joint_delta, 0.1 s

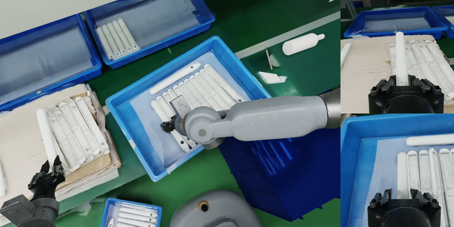R joints 5 72 -73 82 127 -18 50, 560 38 42, 41 18 -89, 20 -97 -11, 44. L joints 54 -12 12 -98 -84 12 -21, 573 449 127, 79 3 -61, 1 -100 -4, 28. Camera 364 103 760, 29 -12 -95, -41 -91 -1

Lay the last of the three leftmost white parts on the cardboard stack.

R497501498494496500495501 L489507492554488517550472
